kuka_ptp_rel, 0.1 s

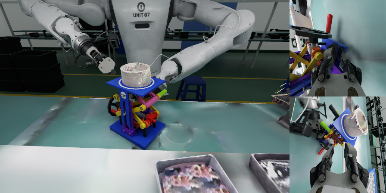R joints 61 -13 -77 -139 -62 -6 5, 331 -109 221, 44 74 -51, 76 -1 65, 32. L joints 13 -57 32 -110 83 12 -25, 322 -33 29, 39 -69 -61, -68 22 -69, 0. Camera 844 18 394, -87 0 -49, 0 100 0

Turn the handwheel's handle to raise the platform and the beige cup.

R: PTP_REL {A1 -3.36, A2 1.96, A3 -0.59, A4 1.25, A5 -1.25, A6 2.14, A7 -2.20}
R: GRIP(32.1)
L: PTP_REL {A1 -0.16, A2 -0.05, A3 -0.03, A4 -0.19, A5 -0.12, A6 -0.22, A7 -0.36}
